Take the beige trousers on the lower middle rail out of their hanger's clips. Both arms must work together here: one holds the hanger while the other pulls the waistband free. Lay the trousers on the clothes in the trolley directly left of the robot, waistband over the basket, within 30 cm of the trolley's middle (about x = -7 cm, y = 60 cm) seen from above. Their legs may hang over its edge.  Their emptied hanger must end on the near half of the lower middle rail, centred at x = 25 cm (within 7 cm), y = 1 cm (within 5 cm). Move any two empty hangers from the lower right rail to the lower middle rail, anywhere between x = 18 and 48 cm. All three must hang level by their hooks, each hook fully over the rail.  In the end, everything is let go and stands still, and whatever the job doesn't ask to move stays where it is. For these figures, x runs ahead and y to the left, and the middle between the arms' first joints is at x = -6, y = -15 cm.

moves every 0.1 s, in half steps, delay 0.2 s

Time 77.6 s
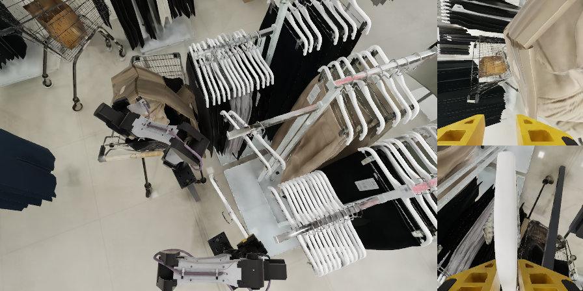C569 R525735247506588547420533449012 L398714383480547586530587460023

R489496529505510511490
R489498526502508511490
R492500526499508512490
R493502527498508510490
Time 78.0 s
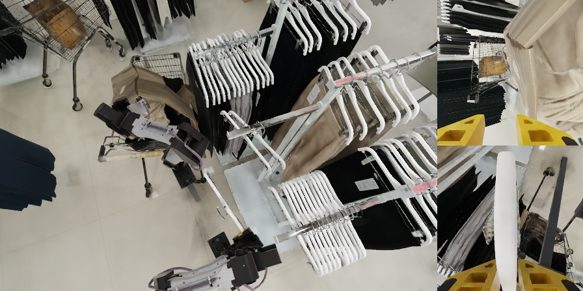C569 R521734252503586551422534448012 L398714383480547586530587460023

R496504531496508509490
R497506532495508511490
R500506542492506512490
R504510551490504515490
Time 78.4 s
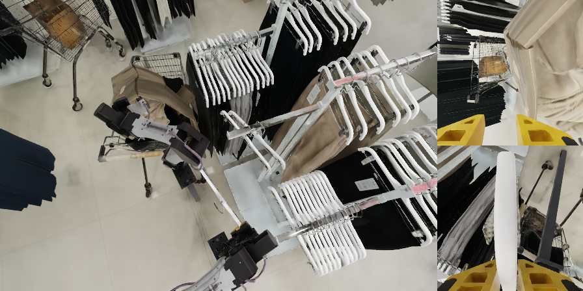C569 R519733257499585552423533445012 L398714383480547586530587460023

R503510566489500516490
R503506577489500516490
R503498558492502512490
R507488563494500508490
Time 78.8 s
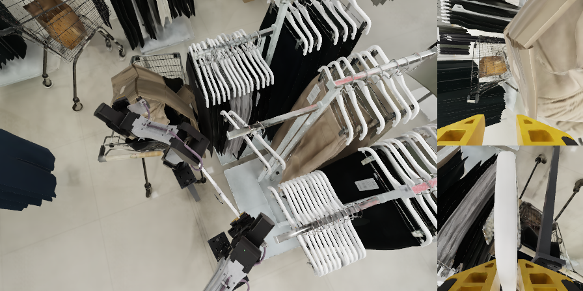C569 R518734266492586550423527442012 L398714383480547586530587460023

R510480577498496506490
R511480568
R509478567497494505490
R508472576495492504490
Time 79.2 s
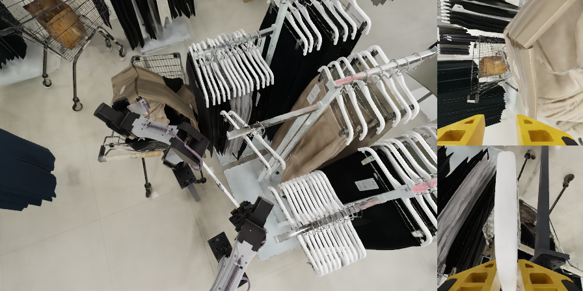C569 R517735275484588544424517438012 L398714383480547586530587460023

R511458590493490503490
R510462587488490504490
R514456578490492500490
R518458576490494498490
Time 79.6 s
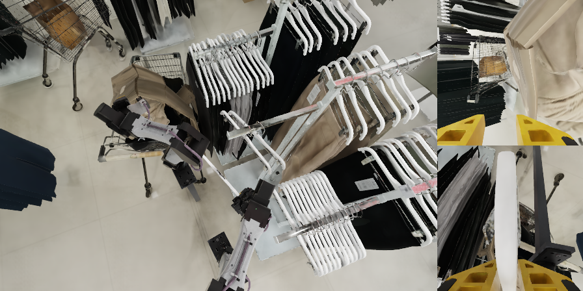C569 R517733287477590536427508433012 L398714383480547586530587460023

R518460569488494496490
R518462569488494496490
R527468570491496496490
R534472570493498495490
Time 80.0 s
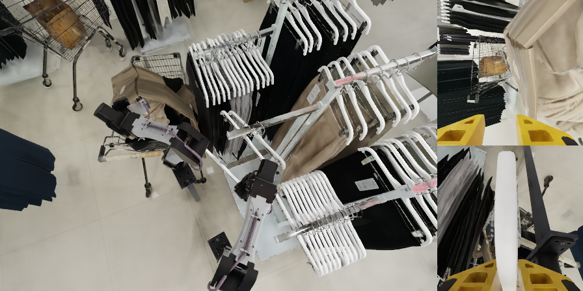C569 R519726296473593526430500429012 L398714383480547586530587460023

R553482568496504495490
R568492564496508495490
R575508560499508494490
R582520557501510496490
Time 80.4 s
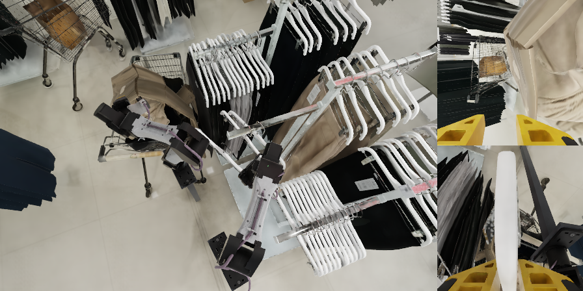C569 R523722306473594521430496429012 L398714383480547586530587460023

R558522557501504496490
R534520560502502494490
R512514560503498495490
R503510558503500495490
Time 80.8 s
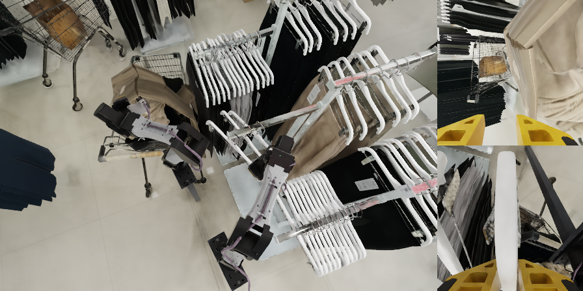C569 R532725313474594521426494433012 L398714383480547586530587460023

R500508549
R502506536
R507504525
R510504521
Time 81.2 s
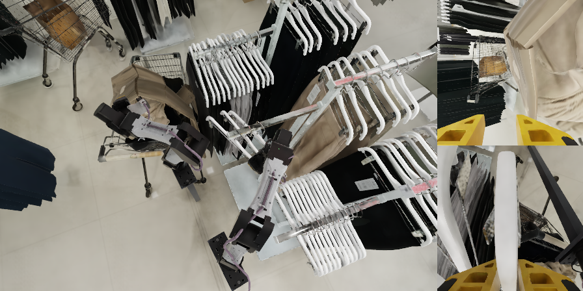C569 R532726319474594521426495433012 L398714383480547586530587460023

R510504521
R511514520
R508522513
R504528505
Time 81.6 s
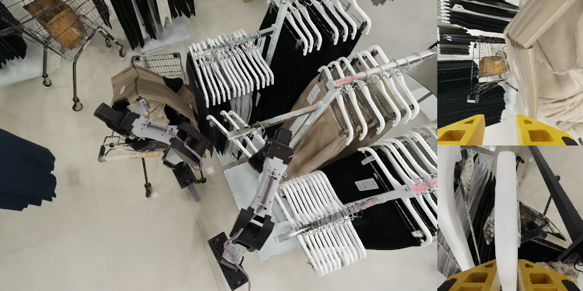C569 R533726320475594522426496433012 L398714383480547586530587460023

R501526498
R499530497
R498530496
R497534493
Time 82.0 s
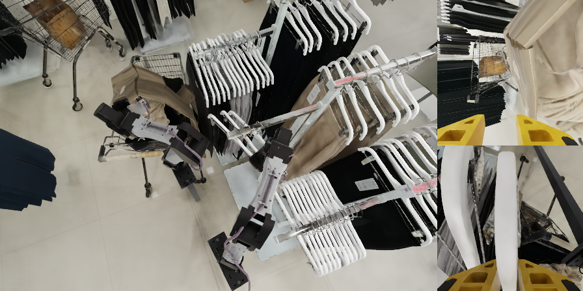C569 R534728322476594524426498433012 L398714383480547586530587460023

R497534493
R497528491
R497520491
R496516492
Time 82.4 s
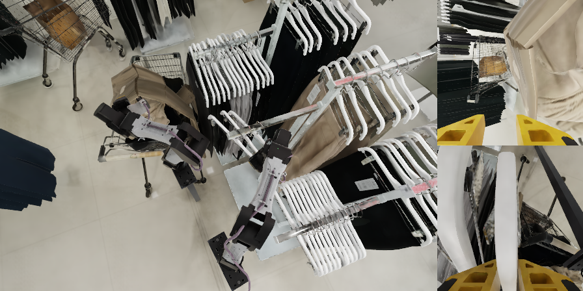C569 R534730322476594524426499433012 L398714383480547586530587460023

R497512493
R497512493
R497510493
R499508494
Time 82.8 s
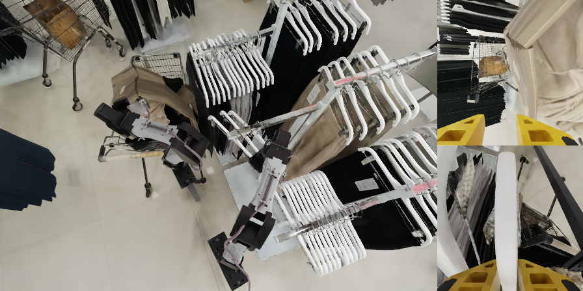C569 R534732322476594524426498433012 L398714383480547586530587460023

R499504497
hold
hold
hold
